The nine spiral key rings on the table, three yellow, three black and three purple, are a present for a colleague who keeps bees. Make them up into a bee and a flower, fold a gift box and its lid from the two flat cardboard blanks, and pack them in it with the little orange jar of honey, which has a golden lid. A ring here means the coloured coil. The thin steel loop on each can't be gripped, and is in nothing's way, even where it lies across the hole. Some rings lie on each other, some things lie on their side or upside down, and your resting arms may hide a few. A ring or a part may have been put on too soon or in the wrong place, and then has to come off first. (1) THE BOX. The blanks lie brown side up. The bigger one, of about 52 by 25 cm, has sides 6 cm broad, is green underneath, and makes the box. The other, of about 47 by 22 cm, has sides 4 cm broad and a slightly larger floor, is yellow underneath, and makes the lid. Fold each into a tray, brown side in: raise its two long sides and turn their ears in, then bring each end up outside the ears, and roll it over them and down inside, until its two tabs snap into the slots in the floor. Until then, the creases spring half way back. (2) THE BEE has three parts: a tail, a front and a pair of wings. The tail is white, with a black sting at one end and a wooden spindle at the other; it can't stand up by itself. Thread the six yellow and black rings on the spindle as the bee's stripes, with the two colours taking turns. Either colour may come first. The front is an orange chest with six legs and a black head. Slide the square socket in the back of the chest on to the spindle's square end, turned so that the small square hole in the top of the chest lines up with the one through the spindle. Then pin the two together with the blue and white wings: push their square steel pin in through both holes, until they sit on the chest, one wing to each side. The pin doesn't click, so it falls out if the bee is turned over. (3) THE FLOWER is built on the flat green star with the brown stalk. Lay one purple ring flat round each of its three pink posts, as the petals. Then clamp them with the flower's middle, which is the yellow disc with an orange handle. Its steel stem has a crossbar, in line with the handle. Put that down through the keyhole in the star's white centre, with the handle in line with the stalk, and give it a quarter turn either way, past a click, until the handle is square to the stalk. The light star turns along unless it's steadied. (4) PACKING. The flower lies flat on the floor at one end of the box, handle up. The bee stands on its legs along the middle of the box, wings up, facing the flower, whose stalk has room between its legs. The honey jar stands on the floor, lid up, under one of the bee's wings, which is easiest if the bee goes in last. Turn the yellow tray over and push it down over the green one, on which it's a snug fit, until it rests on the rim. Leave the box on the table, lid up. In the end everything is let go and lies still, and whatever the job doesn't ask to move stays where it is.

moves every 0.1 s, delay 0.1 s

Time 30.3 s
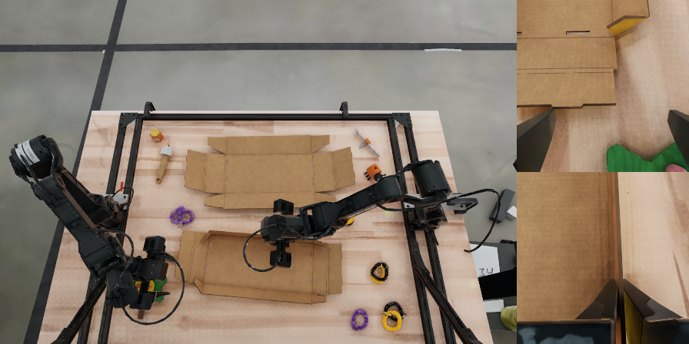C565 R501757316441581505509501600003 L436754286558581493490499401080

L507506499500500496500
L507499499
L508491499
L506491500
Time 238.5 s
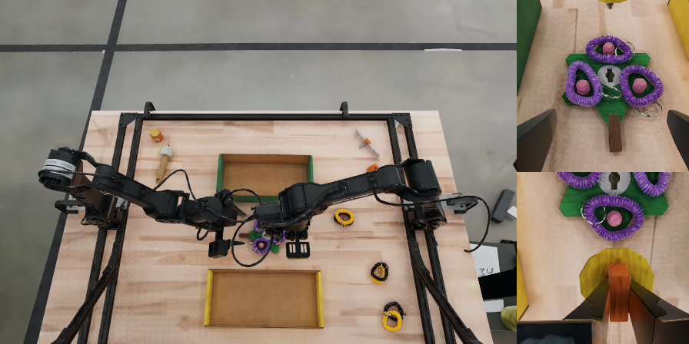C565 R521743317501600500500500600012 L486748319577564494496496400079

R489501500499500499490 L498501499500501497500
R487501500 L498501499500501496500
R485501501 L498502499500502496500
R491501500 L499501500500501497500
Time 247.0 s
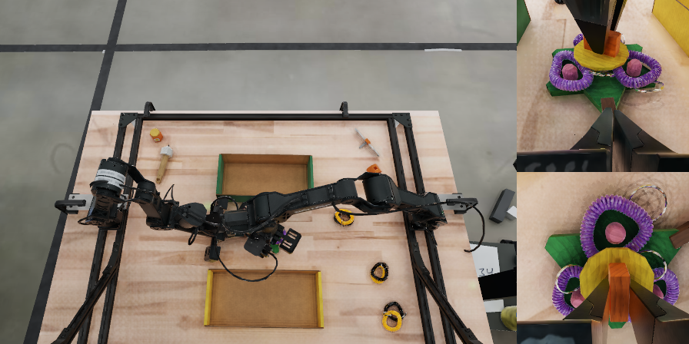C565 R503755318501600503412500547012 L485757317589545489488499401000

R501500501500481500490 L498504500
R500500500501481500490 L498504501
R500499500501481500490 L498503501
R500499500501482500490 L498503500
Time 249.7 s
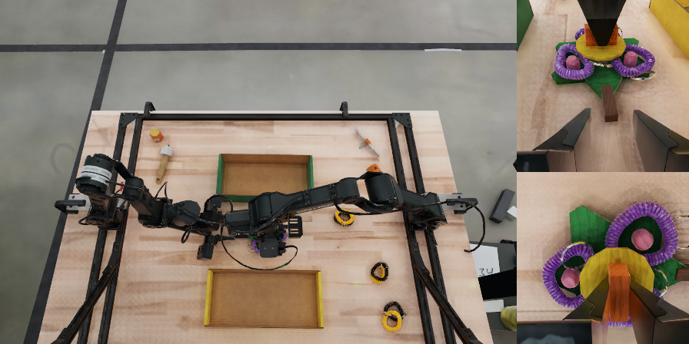C565 R503755318500600503400500499012 L479755318587547489488499401029

L495489501500500500517
R501494501 L496490501500500500528
R501488500 L496492500500500500519
R500485500 L497493501500500500511
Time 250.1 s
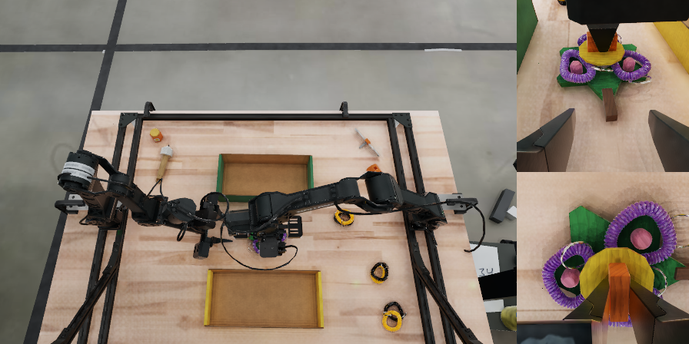C565 R503753318500600503400500499012 L477751318588547489488499401061

R500488500 L497495500
R500490500 L498497500500500500518
R499490500 L499497500500500499518
R500490500 L499498500500500500511
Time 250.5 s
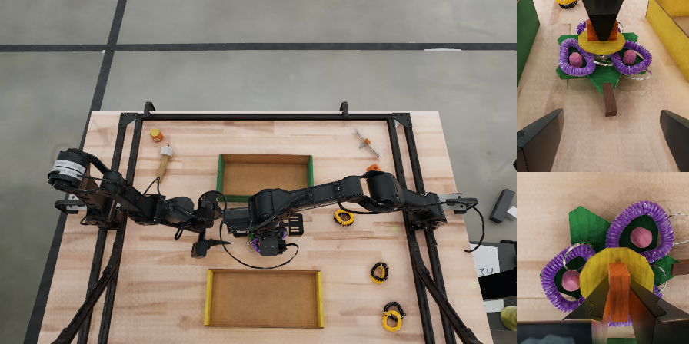C565 R503748318499600503400499499012 L476749318588547489488499401078

R501491501 L499498500
R500491500 L499498500
R500492500 L500498500
R500493500 L500498500
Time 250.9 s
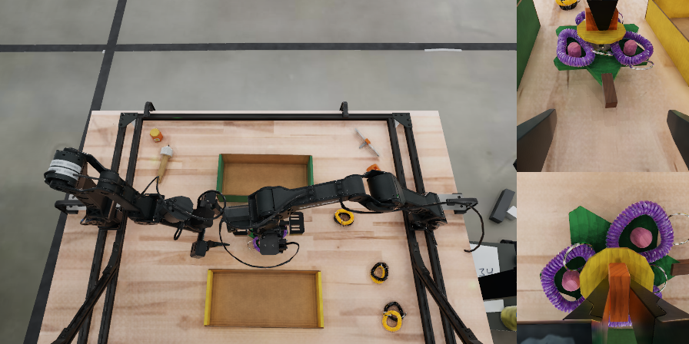C565 R503745318500600503400500499012 L476749318587547489488499401079

R500494500 L499498500
R500494500
R500494500
R500494500 L500499500
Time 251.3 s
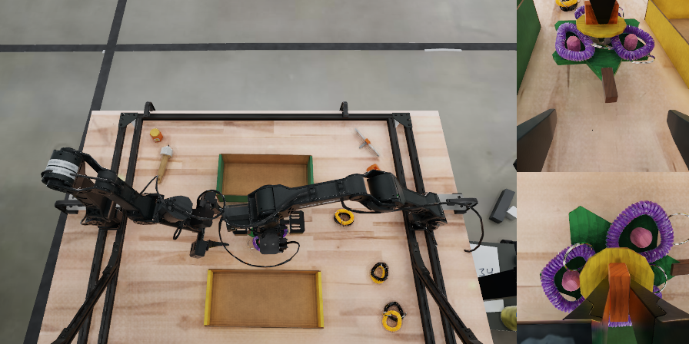C565 R503743318500600503400500499012 L476748318587547489488499401079

R500494500 L499498500
R500495500
R500495500
R500494500 L500499500
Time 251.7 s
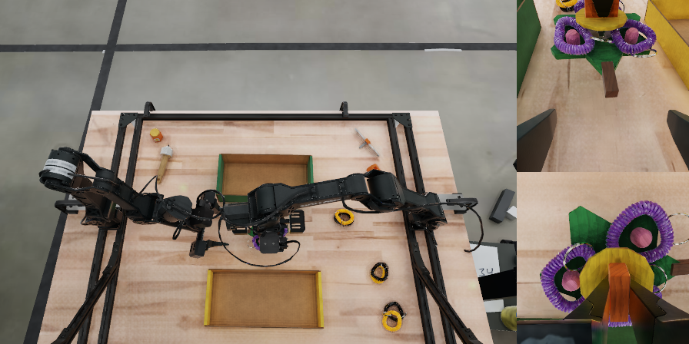C565 R503740318500600503400500499012 L476748318587547489488499401079

R500495501 L499498500
R500495500
R500496500
R500498501
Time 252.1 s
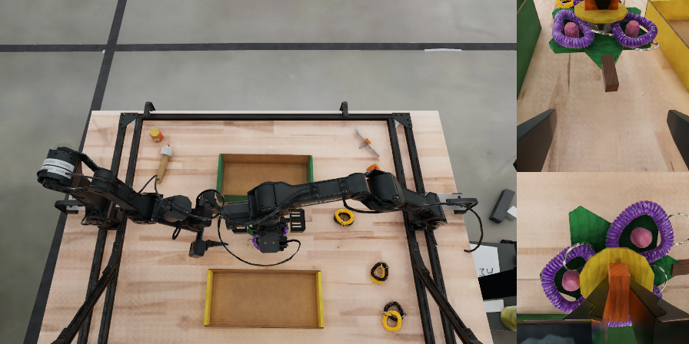C565 R503738318500600503400500499012 L475747318587547488488499401079

hold
hold
hold
R502497511
R508492538
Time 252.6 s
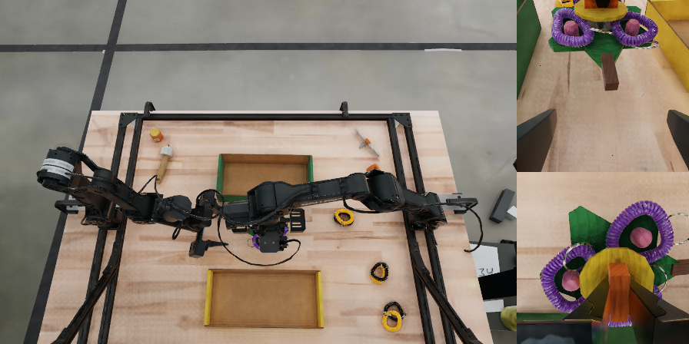C565 R504738319500600503400500499012 L475747318587547488488499401079

R518486568500501499490
R529484587501502499490
R539484587
R541487571
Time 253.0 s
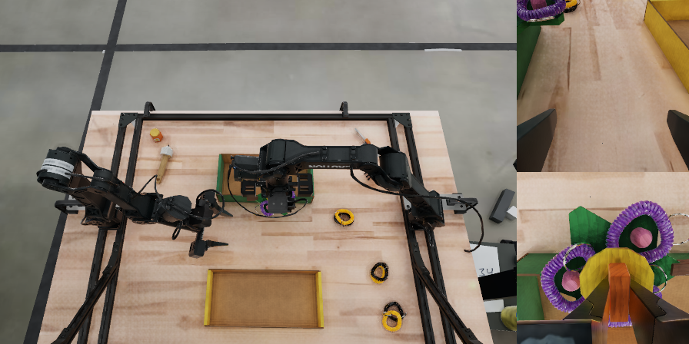C565 R514732350501600503400501502012 L475747318587547488488499401079

R529492545
R513497517
R503499502
hold
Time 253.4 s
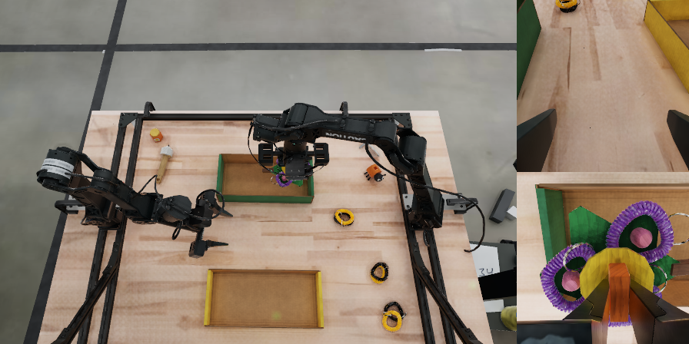C565 R521730361501600503400501501012 L475747318587547488488499401079

hold
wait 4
R500515500
R500529501500501500490
R500538501
